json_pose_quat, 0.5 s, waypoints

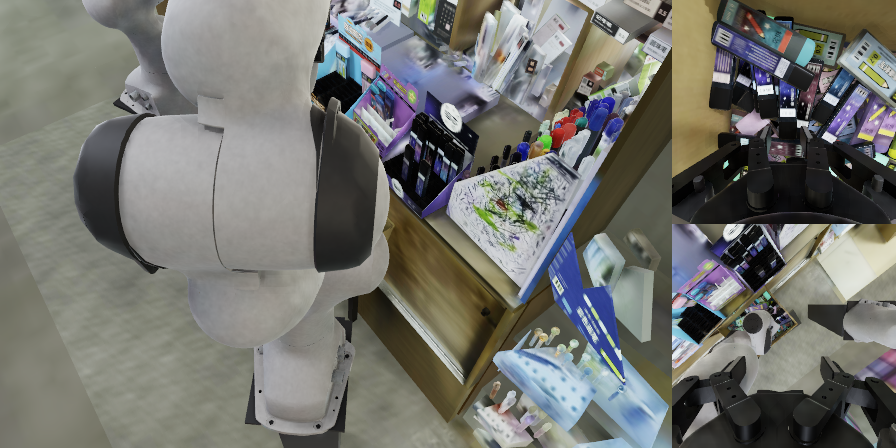R 184 -102 429, -1 -3 -100, -54 -84 3, 85. L 228 -22 -208, -4 -2 -100, -31 95 0, 35. Camera -125 -739 925, 27 52 -81, 88 -47 0
{"right": {"position": [0.184, -0.102, 0.429], "rotation": [0.015, 0.959, -0.282, 0.000], "gripper": 0.085}, "left": {"position": [0.228, -0.022, -0.208], "rotation": [0.023, 0.159, -0.987, 0.004], "gripper": 0.035}}

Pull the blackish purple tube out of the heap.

{"left": {"position": [0.225, -0.021, -0.218], "rotation": [0.023, 0.163, -0.986, 0.002]}}
